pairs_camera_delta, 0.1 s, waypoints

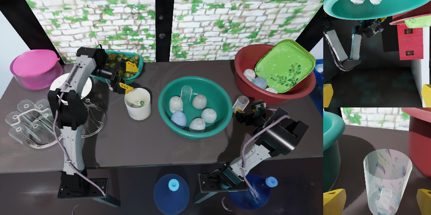R 432 4 920, -28 -65 71, 96 -26 14, 75. L -126 -126 789, 96 24 11, 17 -89 43, 93. Camera 854, 0 -55 -84

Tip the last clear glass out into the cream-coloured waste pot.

R: position x=+1 y=-13 z=+11 rotation rx=-0.8 ry=-0.2 rz=+2.4 grip=-1 | L: position x=+0 y=+0 z=-1 rotation rx=-0.2 ry=+0.0 rz=+0.0 grip=+1
